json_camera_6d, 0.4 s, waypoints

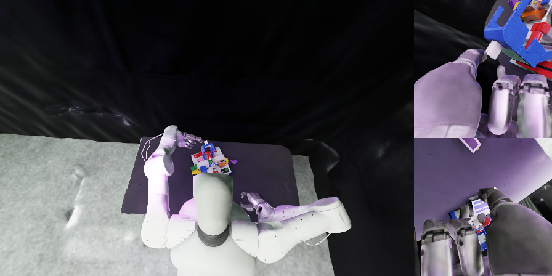R 221 392 1215, -49 34 80, -30 79 -53, 27, tips -39 -77 199, -35 -109 197, -18 -75 99, 1 -78 91, 19 -87 80. L -38 24 1334, 94 34 6, -15 26 95, 29, tips -44 77 197, -42 114 197, -17 75 101, 3 76 93, 21 82 84. Camera 1324, 2 -53 -85
{"right": {"position": [0.221, 0.392, 1.215], "rotation": [0.815, 0.504, 0.287, -0.303, 0.792, -0.530], "gripper": 0.027, "thumb": [-0.039, -0.077, 0.199], "index": [-0.035, -0.109, 0.197], "middle": [-0.018, -0.075, 0.099], "ring": [0.001, -0.078, 0.091], "little": [0.019, -0.087, 0.080]}, "left": {"position": [-0.038, 0.024, 1.334], "rotation": [-0.305, 0.905, -0.296, -0.153, 0.260, 0.954], "gripper": 0.029, "thumb": [-0.044, 0.077, 0.197], "index": [-0.042, 0.114, 0.197], "middle": [-0.017, 0.075, 0.101], "ring": [0.003, 0.076, 0.093], "little": [0.021, 0.082, 0.084]}}

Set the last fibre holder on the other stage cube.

{"right": {"position": [0.230, 0.463, 1.218], "rotation": [0.785, 0.559, 0.267, -0.380, 0.775, -0.504], "gripper": 0.029, "thumb": [-0.039, -0.077, 0.199], "index": [-0.035, -0.109, 0.197], "middle": [-0.018, -0.075, 0.099], "ring": [0.001, -0.078, 0.091], "little": [0.019, -0.087, 0.080]}, "left": {"position": [-0.038, 0.024, 1.334], "rotation": [-0.306, 0.905, -0.296, -0.155, 0.259, 0.953], "gripper": 0.031, "thumb": [-0.044, 0.077, 0.197], "index": [-0.042, 0.113, 0.197], "middle": [-0.017, 0.075, 0.101], "ring": [0.003, 0.076, 0.093], "little": [0.021, 0.082, 0.084]}}
